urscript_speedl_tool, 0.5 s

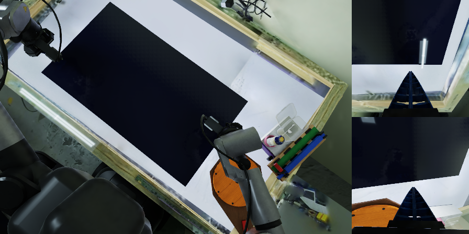R 244 896 109, 16 96 21, 59 -26 77, 0. L -505 897 462, -1 100 3, -60 2 -80, 0. Camera 927, 4 98 20, 100 -4 0

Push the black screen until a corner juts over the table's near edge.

speedl(in_tool([0.003, -0.004, 0.018, 0.00, 0.00, 0.00]), a=5) # right
rq_move(255) # right
speedl(in_tool([0.001, 0.001, 0.016, 0.00, 0.00, 0.00]), a=5) # left
rq_move(255) # left
